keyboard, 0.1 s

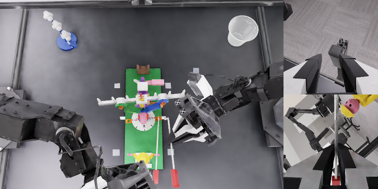R 65 594 64, -80 35 -48, 55 76 -36, 3. L -26 477 -96, 43 46 -77, -89 7 -45, 23. Camera 800, -1 96 29, 100 1 0

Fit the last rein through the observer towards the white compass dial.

R> x3 L> d6 f6 w9 i4 l1
